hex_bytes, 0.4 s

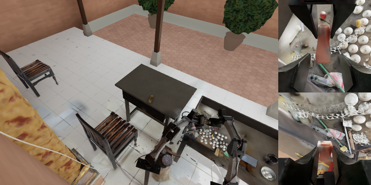R 676 1258 783, -8 91 41, -15 39 -91, 26. L 618 1256 789, 93 36 1, -15 40 -90, 57. Camera 1379, 0 72 69, 100 0 0

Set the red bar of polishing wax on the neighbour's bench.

800800800800800800FFF7FD7FC80280E8088095A1
